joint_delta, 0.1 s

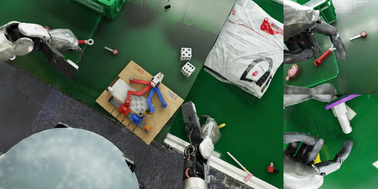R joints -26 1 21 -42 42 -7 22, 441 -180 -47, 11 42 -90, 86 -50 -13, 62, tips 97 87 104, 40 165 136, 15 103 70, -4 109 76, -20 104 68. L joints -45 55 -52 -92 -13 -37 -2, 376 313 165, -26 -17 -95, -89 43 17, 39, tips 96 -102 97, 41 -150 135, 15 -102 70, -3 -112 70, -17 -107 70. Camera 141 -94 1157, 24 13 -96, 47 -88 0

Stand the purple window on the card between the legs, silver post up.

R492506500527500488488495t500501500i500500500m500500500 L500500500500500500500504t500499500i500500500m500500500
